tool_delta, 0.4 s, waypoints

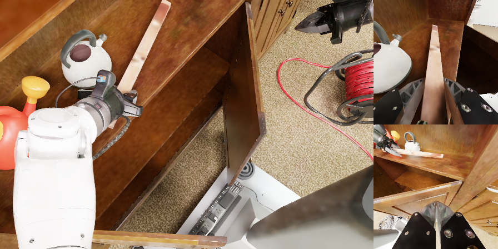R 290 633 523, -74 65 18, 24 0 97, 0. L -150 679 369, 22 67 71, 95 0 -30, 32. Camera 702, 0 92 38, 100 0 0

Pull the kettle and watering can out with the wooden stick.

R500500500 L494492508500500500468
